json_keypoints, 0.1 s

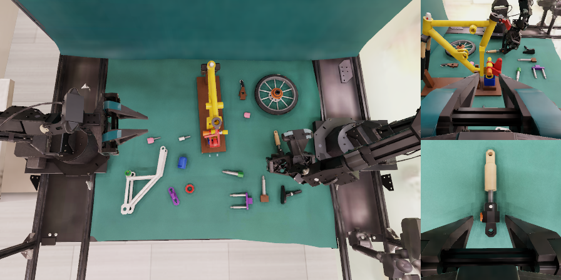R -35 -245 20, 40 5 -91, 12 -99 0, 44. L 13 187 260, 6 -98 -19, -100 -6 -1, 27. Camera -150 25 793, 22 -2 -97, 0 -100 2
{"right": {"points": [-83.4, -250.5, 129.4, -39.1, -213.1, 19.5, -31.4, -276.8, 19.6]}, "left": {"points": [6.0, 304.6, 283.2, -10.4, 185.6, 259.8, 36.7, 188.5, 260.1]}}

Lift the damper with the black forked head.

{"right": {"points": [-83.3, -250.4, 129.2, -39.0, -212.8, 19.3, -31.3, -277.0, 19.5]}, "left": {"points": [6.0, 304.7, 283.2, -10.8, 185.7, 259.8, 37.0, 188.6, 260.2]}}
